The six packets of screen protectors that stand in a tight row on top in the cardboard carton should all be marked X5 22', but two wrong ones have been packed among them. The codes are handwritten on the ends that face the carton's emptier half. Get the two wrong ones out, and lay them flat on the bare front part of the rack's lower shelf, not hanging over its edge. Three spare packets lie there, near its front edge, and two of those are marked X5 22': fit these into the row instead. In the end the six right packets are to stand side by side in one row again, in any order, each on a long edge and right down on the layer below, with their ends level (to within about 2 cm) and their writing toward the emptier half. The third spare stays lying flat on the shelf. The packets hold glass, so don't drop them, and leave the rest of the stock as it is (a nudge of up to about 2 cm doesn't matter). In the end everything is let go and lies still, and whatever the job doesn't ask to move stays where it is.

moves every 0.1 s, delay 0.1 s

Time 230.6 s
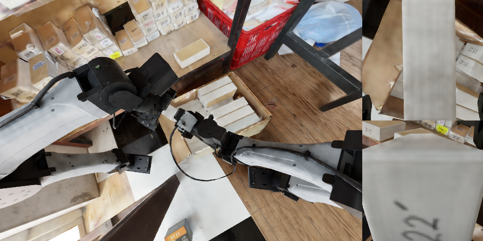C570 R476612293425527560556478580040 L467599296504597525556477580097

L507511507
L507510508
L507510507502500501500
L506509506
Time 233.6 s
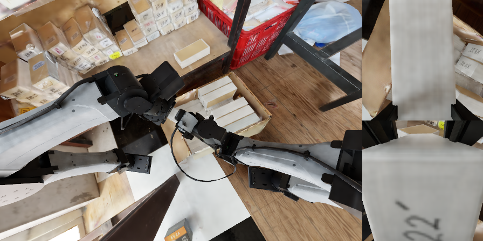C570 R476613293424527559555478580048 L470604297503596527556476579039

R500499501499501500540
R509540495491501489511 L501495501
R509549494489501488505 L507494501502500494490
R509550494489500487500 L508494502502500494490
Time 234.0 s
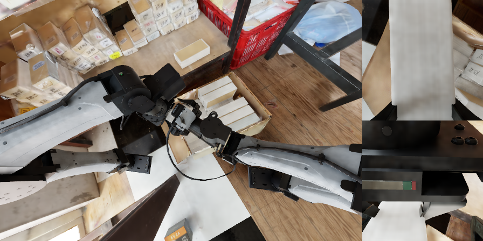C570 R474600295422513562558476578088 L467606297497597525557481580039

R509549494489500487500 L508494502502500494490
R508547495490500487500 L506494502502500495490
R509541494492500488500 L504494502502500496490
R510531493494500489500 L501495501
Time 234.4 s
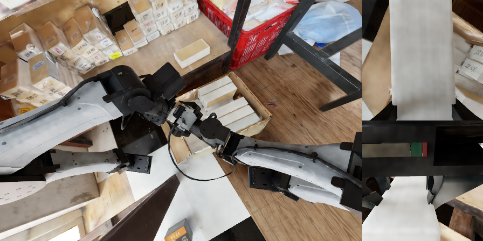C570 R475606294423518561558479579088 L469605297502597525557478579040

R514519489495500491500 L500497501
R518511486497499493500
R524502480498499495500
R528493477499499496500
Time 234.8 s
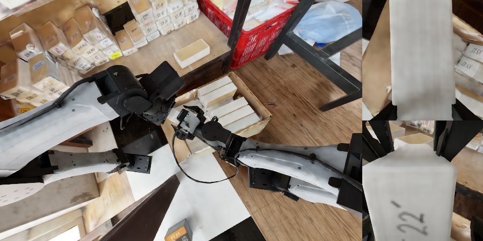C570 R480611291424524561557479580088 L469604297503597526556477579040

R529491480498500496500 L500500500500502501490
R529494486497501495500 L500500500501504502490
R528504499495503491500 L503499502502511502490
R528513508493504487500 L505498503503518503490
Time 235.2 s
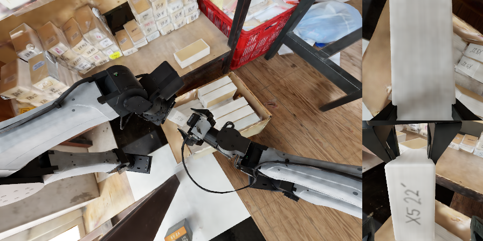C570 R487604285424522561557480579088 L469604297503597526558477578040

R528520522491506484500 L507498504503524504490
R527522530489506482500 L510497505504528504490
R516516521491502486500 L509497505504522502490
R510510521491500487500 L510497505504523502490
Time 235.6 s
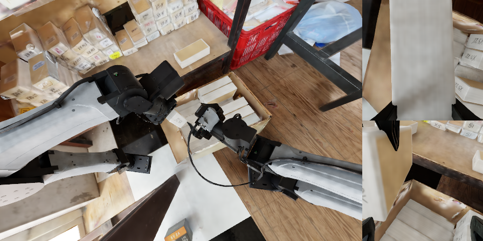C570 R497608296435535567565479573088 L470604298504596527574479563040

R510512522490499486500 L512496505504524502490
R508511518491498488500 L510496504503520501490
R512515520490499486500 L512496505504522501490
R514519520488499485500 L513495506504525501490
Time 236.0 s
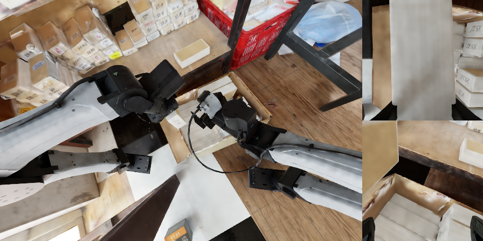C570 R501609304441543568567480571088 L471604298506596527586481548040

R510516516490498487500 L513495506504520500490
R516513517489499488500 L514494507504522499490
R520514515486499487500 L515494507504524499490
R528512519484501488460 L519494509505528500490
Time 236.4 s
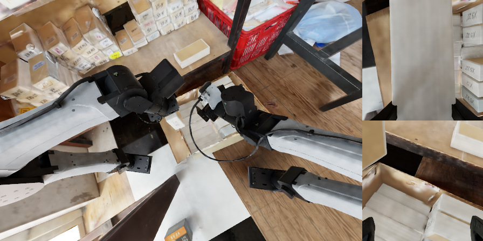C570 R506612312448553567569480569088 L473604298509596526594483529040

R535511519482502489460 L522495511506530500490
R525512505485499491460 L520495511505522499490
R525514501483498491460 L525498514505523498490
R528513501481498492461 L529501516505524498490
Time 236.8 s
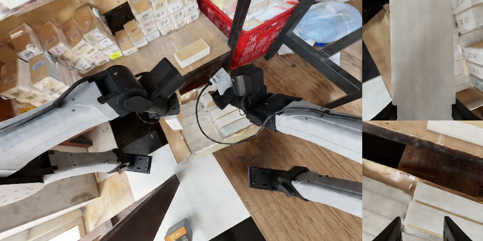C570 R516612320457563565574483565019 L475603298512596526599486506040

R522510501484497494482 L528501516504520498490
R528507504484499494500 L531501518505521497490
R528509501482499494500 L534499520505523497490
R521508498484497495500 L532496519505519496490
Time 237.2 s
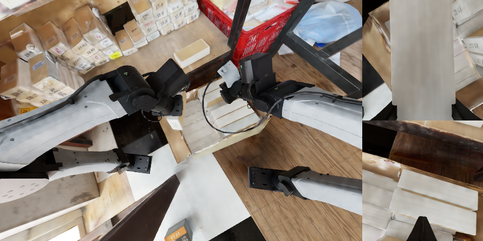C570 R525613326463571560577487563000 L478607299513596523598490486040

R527506499483499496500 L535497520506522495490
R529507496481499497500 L536498521506524495490
R536504496479501498500 L538500522506528496490
R540501493478502499500 L541501523506529496490
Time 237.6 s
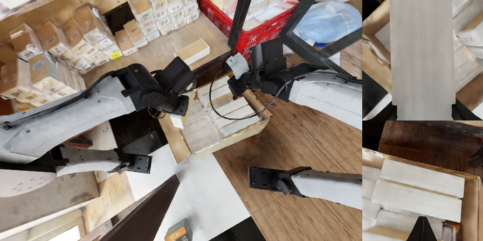C570 R536613331469578554581492558000 L484609301516596521593493465040

R539499484477502502500 L542500523506530496490
R537498479476502504500 L542499523506531495490
R536498476476502505500 L542499523506531495490
R534498475476502506500 L541500523506531495490
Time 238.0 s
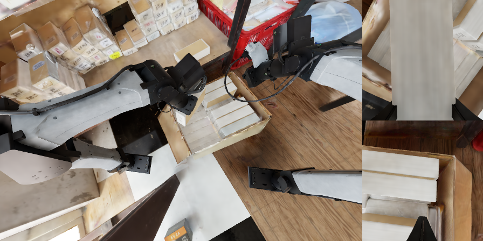C570 R551611333472584547587501550000 L491612304518597518580496440040

R520499474480499505500 L534498519505523494490
R516499474481498506500 L532498518504521494490
R513498474482498506500 L531496516504519494490
R513497477483498507500 L532497517503519494490
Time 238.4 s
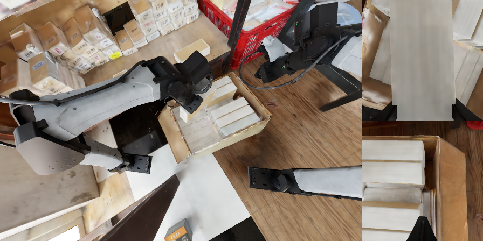C570 R560610332472588539589509544000 L496613307520597517565499424040

R511497478485498506500 L528497514503515494490
R506497477486497506500 L526498513502514494490
R502497477486497506500 L525498513502513494490
R502496479487497506500 L526497513501513494490
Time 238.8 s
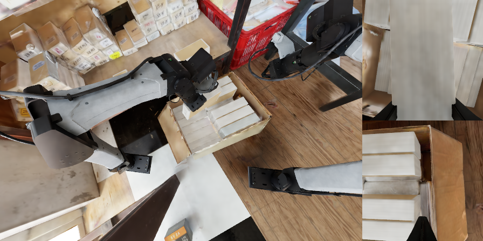C570 R566609331472590534591513540000 L499615309521597515554502416040

R503496480488498506500 L525497512501512494490
R502496480488497506500 L523497511501512494490
R499497480489497506500 L520497509500509494490
R498496480490497506500 L520498509500509494490
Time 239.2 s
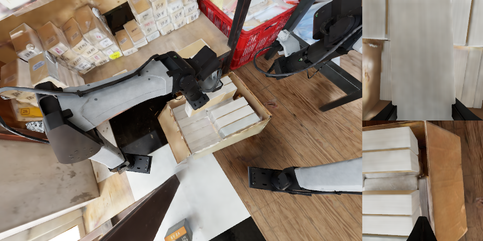C570 R569608331472591532591516538000 L502615310522596515546503411040

R499496480490497506500 L520499509500509494490
R497496481490497506500 L519498508499507494490
R496496482491496506500 L517497508499505494490
R493497482491496506500 L516496507499503494490
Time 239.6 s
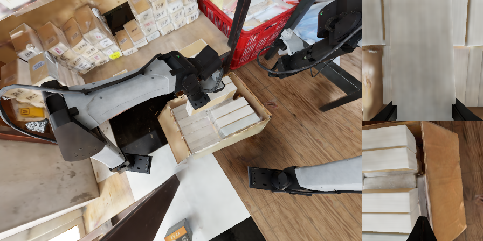C570 R570608331471591531592517536000 L503616311522596514541504409040

R492497481492496505500 L515496507499503494490
R492497482492496505500 L515496506498502494490
R493497482492496505500 L515497506498502494490
R493497483493496505500 L513497506499501494490
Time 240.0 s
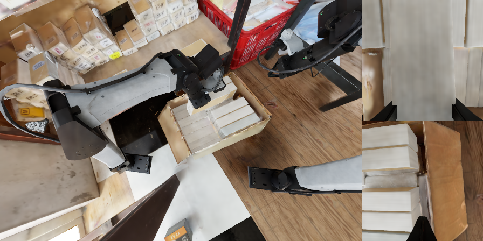C570 R570607330469591529591518538000 L505615311524596513539503408040

R495500484493497504500 L509498503499501495490
R497502485493498502500 L507498502500501496490
R498502489494499501500 L506498503501500497490
R499502493496500500500 L505498503
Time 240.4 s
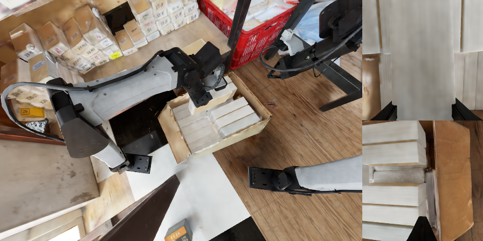C570 R568607327466591524589523539000 L506615311527596511539500408040

R500501496 L504499503
L502499502
hold
hold
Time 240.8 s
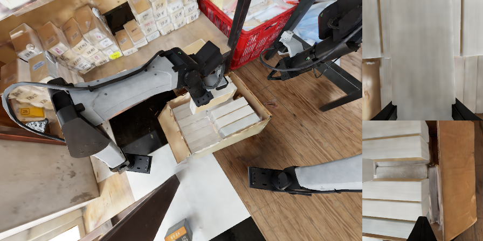C570 R568607326465591522589524539000 L507615312528595512539500408040

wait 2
L500502500
L500506500
L500514500501500499490
L499522500
L497531499500500499490
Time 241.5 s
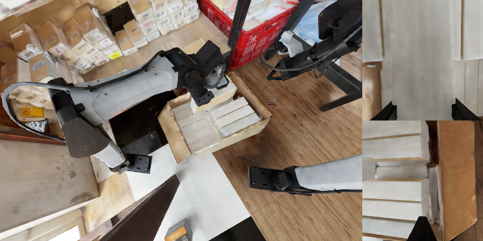C570 R568607326465591522589524539000 L508616313530594514539501408040

L495535497500501499490
L496537499501501498490
L497537500501501497490
L500538501502501495490
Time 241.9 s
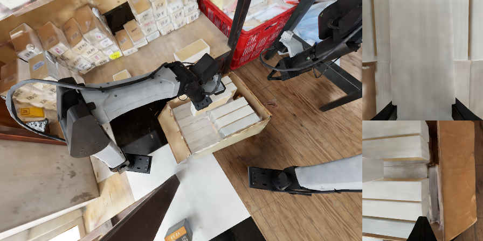C570 R568607326465591522589524539000 L507626312530594514539501408040

L501542502503501494490
L501545501503501493490
L502546500503501493490
L502540501503501493490
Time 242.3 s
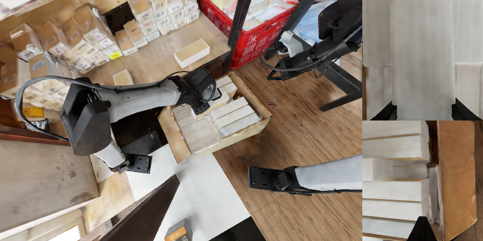C570 R568607326465591522589524539000 L506639312534593515539501408040

L504534502503501493490
L504527503503501494490
L504525502503501494490
L502520501502501496490
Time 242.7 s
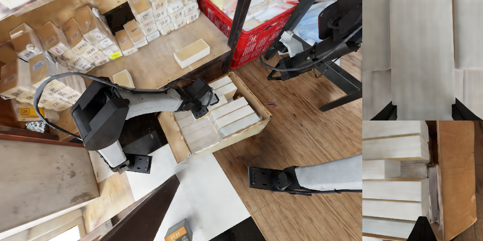C570 R568607326466591522589524539000 L507648313539591517539501408040

L499517499501501497490
L498511497
L496509496
L495509496
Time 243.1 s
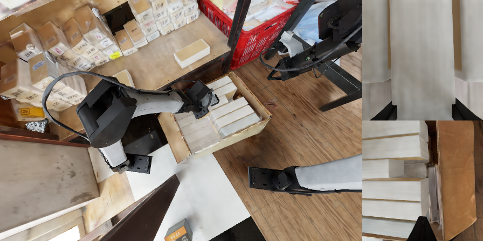C570 R568607326466591522589524538000 L509650314541589518539501408040

L494509495
L494509495500501500535
L494509495499501500535
L493509495499501501525
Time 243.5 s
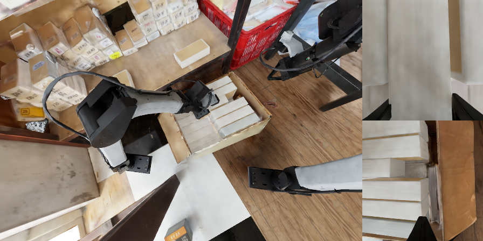C570 R568607326466591522589524538000 L511649315545587521539502408073

L487513490496501505500
L486513489496500506500
L489510491496500505500
L485508490497500505500
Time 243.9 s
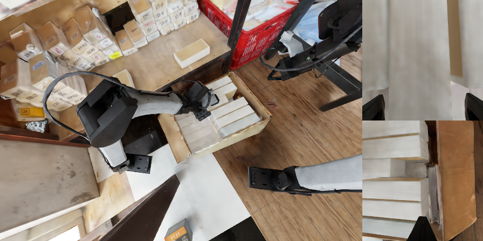C570 R568607326466591522589524538000 L509651314545587520538501408073

L481506489497500505500
L470503485497499505500
L467495485498499504500
L472489489
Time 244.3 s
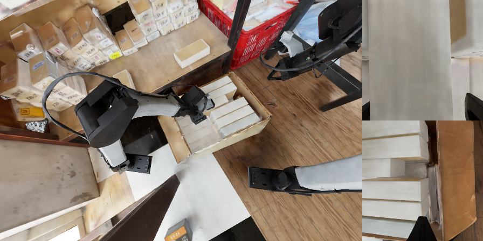C570 R568607326466591522589524538000 L500655309539591516538500408073

L479487492
L482491493501500500500
L483493493501500501500
L488492496
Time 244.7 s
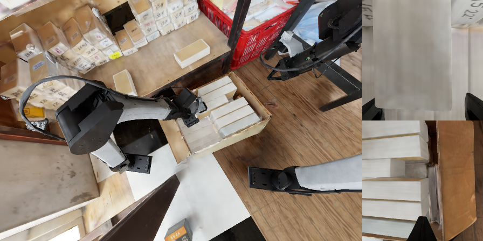C570 R568607326466591522589524538000 L492654306537592515539500408073

L491490498501499499500
L493491499
L496491500
L496492499
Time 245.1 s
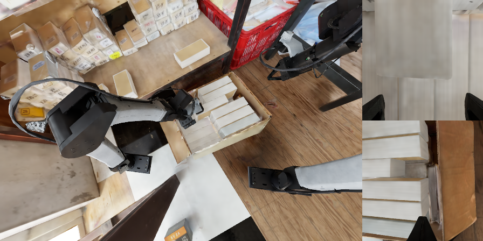C570 R568607326466591522589524538000 L489653305536592515540500408073

L496492499
L495492499
L496492500502500499500
L499492501
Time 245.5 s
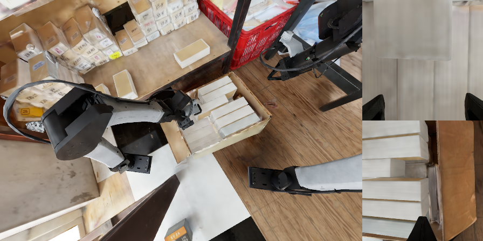C570 R568607326466591522589524538000 L487653304535592515540499408073

L502492502
L502492503502500499460
L502492503502500499460
L502492503502500499465
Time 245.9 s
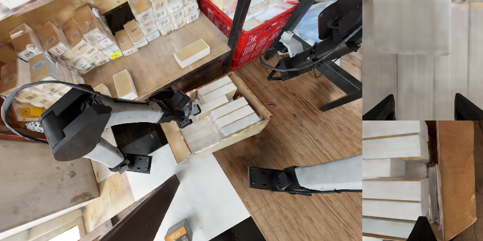C570 R568607326466591522589524538000 L486653303535592515540500408034

L502493503502500499485
L502494502501500499493
L501496502
hold
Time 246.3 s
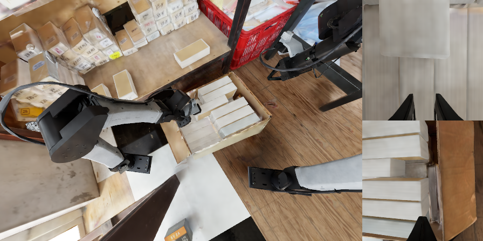C570 R568607326466591522589524538000 L487652304537592516539500408020

hold
hold
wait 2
L501499501
L502498502
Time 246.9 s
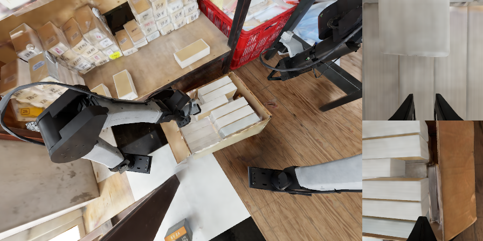C570 R568607326466591522589524538000 L486652304536592515539500408020

L502498502
L502498501
L501500500
L500500500
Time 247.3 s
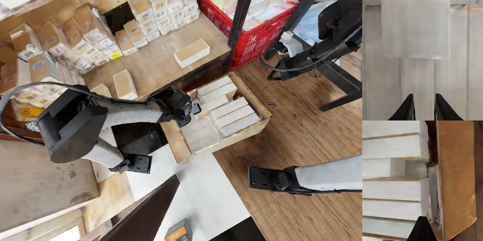C570 R568607326466591522589524538000 L487651304536592516539500408020

hold
L504500502
L507500503
L517500508
L523503509
L528508510
L527515507497499503500
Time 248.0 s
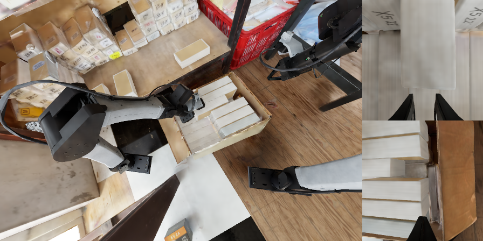C570 R568607326466591522589524538000 L494647310539590519539502408020

L529515505497499503500
L529512506498499502500
L525511506
L520511505
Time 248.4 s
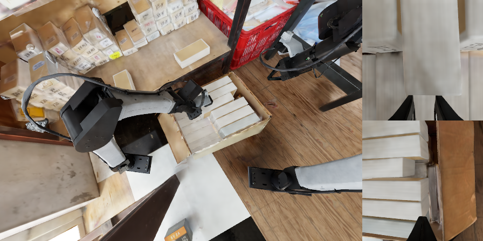C570 R568607326466591522589524538000 L503648313539591517538500408020

L516513503499498503500
L515514502499498503500
L514514501499498502500
L512514501
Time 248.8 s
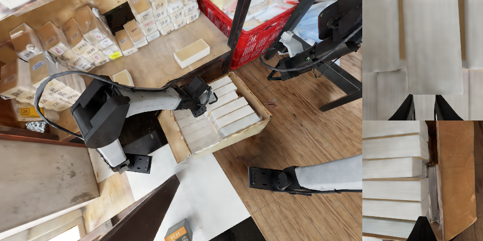C570 R568607326466591522589524538000 L507647315539591516539500408020

L510514500
L511514500
L512514500
L512514500
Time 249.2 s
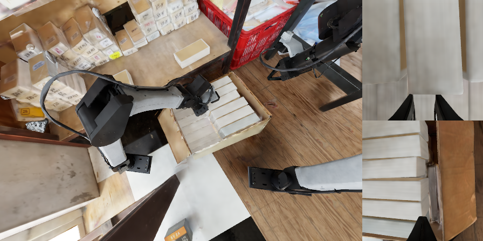C570 R568607326466591522589524538000 L509647316539591516539500408020

L509514499
L507514498
L505514498
L505515498
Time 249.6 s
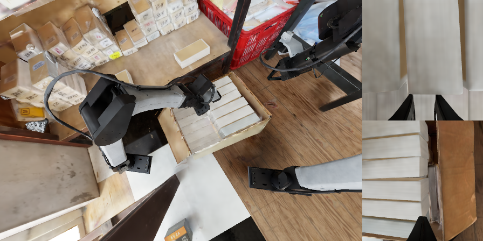C570 R568607326466591522589524538000 L510647316539591516539499408020

L505515497
L505515497
L504513497
L503507500
L502501503
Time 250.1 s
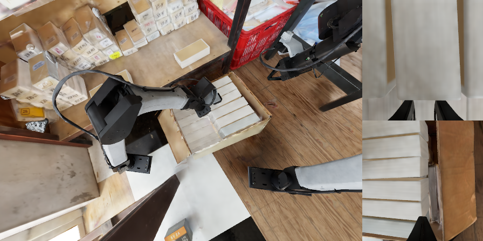C570 R568607326466591522589524538000 L511651315537592515539499408020

L501499504
L501499503
L501499503
L501499503
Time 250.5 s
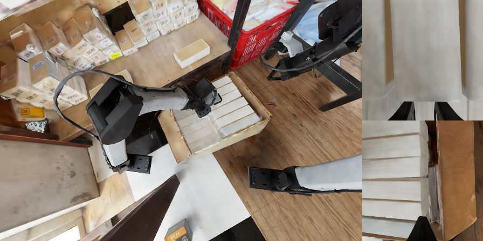C570 R568607326466591522589524538000 L511651315537592515540499408020

L501499502
L501499502
hold
hold
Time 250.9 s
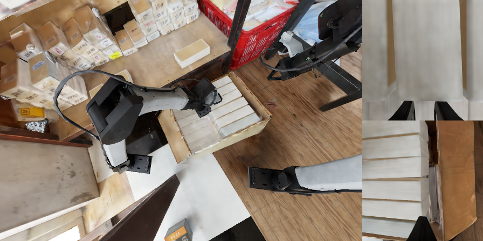C570 R568607326466591522589524538000 L511651315537591516540500408020

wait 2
R500505497499500499500 L498496499
R500509494497499498500 L496493497
R501521486492498494500 L491485493500500500540
R502529481489497491500 L487477489500501500540
R501527483490497492500 L486477489500501500540
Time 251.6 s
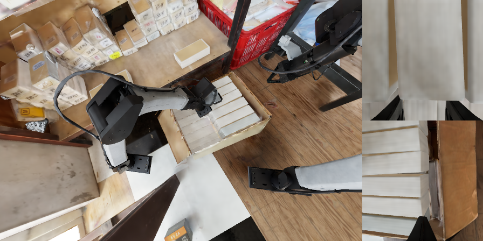C570 R569611323469593517590523538000 L511650315537591517540501409059

R500532480488496490500 L490475480499501500524
R502537477486495489500 L493480471498501502515
R502537477486496490500 L492485469497500503500
R502542479486496490500 L497487458496500504500
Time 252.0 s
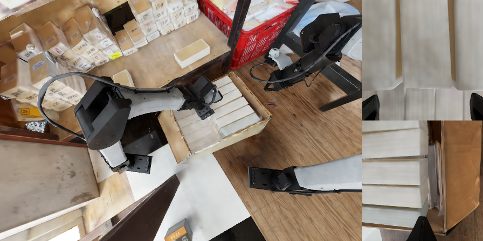C570 R568618317476597507590520539000 L512643313541589519540501408083

R503542482487497491500 L497489455496500505500
R503538486489497492500 L495492458496499505500
R503534492492498494500 L493492462497498505500
R503529497495499496500 L490493468497497505500
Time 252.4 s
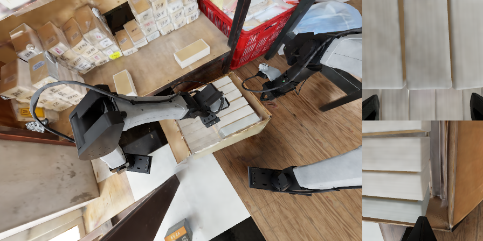C570 R568627312481598497590518540000 L517640302542589517538500407083

R502526499497499497500 L488494472497497505500
R501524499497499498500 L488494475497498505500
R501522499497499498500 L486495478497498506500
R500519499497499498500 L484496481498498506500
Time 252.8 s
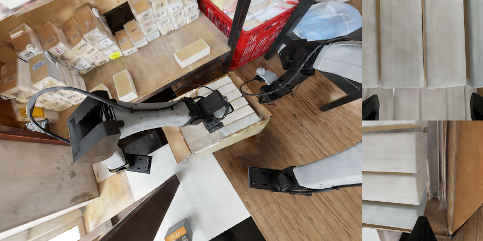C570 R568631312482598497590518540000 L519639297542589517539500408083

R500518499497499498500 L485496483498499506500
R500518498496499498500 L486494484498499505500
R500519498496499498500 L486494483498499505500
R500519497496499499500 L487493483498499504500
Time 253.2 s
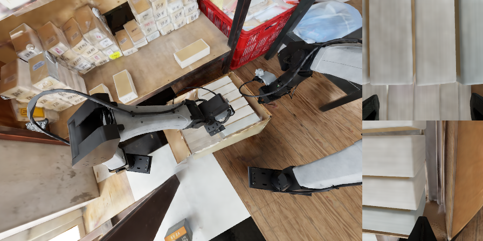C570 R568633313483598497590517540000 L520639294540590517540500408083

R500518496496499499500 L488492484499500504500
R500515496496499499500 L486493487499500504500
R500514497496500499500 L485494490499499504500
R500513496496500498500 L484495492499499505500
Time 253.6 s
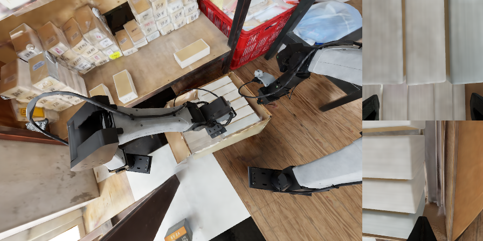C570 R568634313483598497590517540000 L521639292541590517539499408083

R500513496496499498500 L484495492499499505500
R500513496495499499500 L484495492499500505500
R500511496496500499500 L485495491499500504500
R501506498 L486496492499500504500
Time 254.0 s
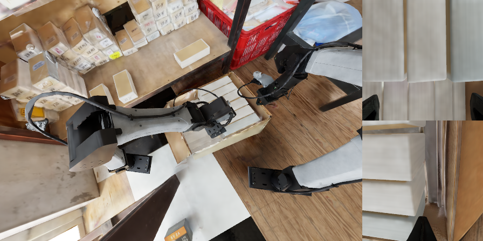C570 R568638312483598494590518540000 L519637291540590517540500408083

L488500494499500504500
L491504496498500503500
L494505498
L497503499
